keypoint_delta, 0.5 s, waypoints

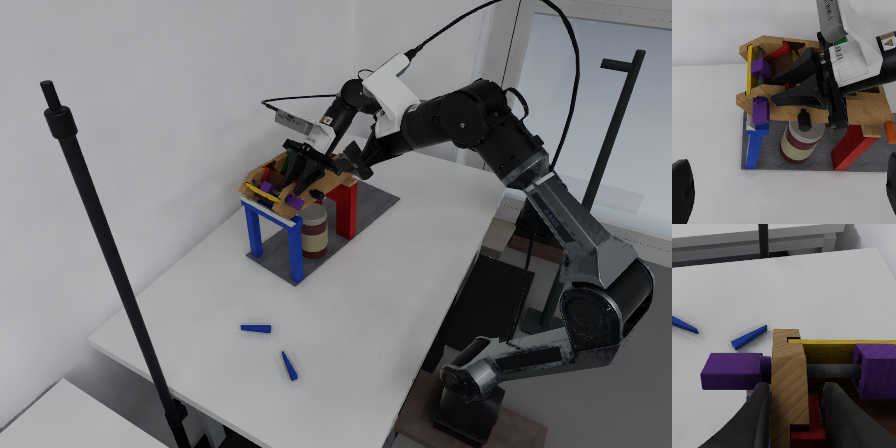R -82 540 790, -53 58 -62, -77 -3 64, 22. L 39 370 648, -55 58 60, 63 -19 75, 88. Camera 775, 0 63 78, 100 0 0

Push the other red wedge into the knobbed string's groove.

R499498500507499493490497507 L500500500503499503498501497
